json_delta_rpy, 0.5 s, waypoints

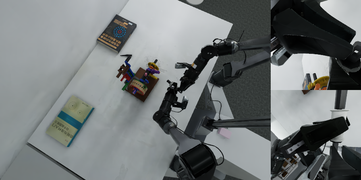R 198 -60 157, -2 68 -73, -52 -64 -57, 16. L 237 -66 128, 3 -95 -30, -28 28 -92, 23. Camera 321 237 876, 13 -22 -97, -87 -49 0

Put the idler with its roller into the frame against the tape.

{"right": {"position": {"x": 1.1, "y": 9.6, "z": -7.4}, "rotation": {"roll": 0.7, "pitch": 0.0, "yaw": -0.2}, "grip": 0.15}, "left": {"position": {"x": -0.2, "y": -0.1, "z": 0.1}, "grip": 0.12}}
